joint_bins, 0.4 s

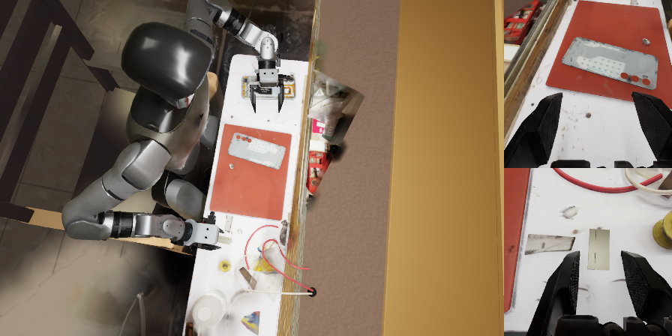R joints 38 -49 9 -32 40 14 -10, 158 -207 11, 71 12 -69, 18 -98 1, 35. L joints 25 67 3 -9 -34 -13 -57, 164 172 74, 29 -79 -53, -94 -35 1, 63. Camera 268 -267 1024, -9 26 -96, 94 33 0

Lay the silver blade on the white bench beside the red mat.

187 102 76 73 160 133 122 111 128 128 128 128 128 128 128 198
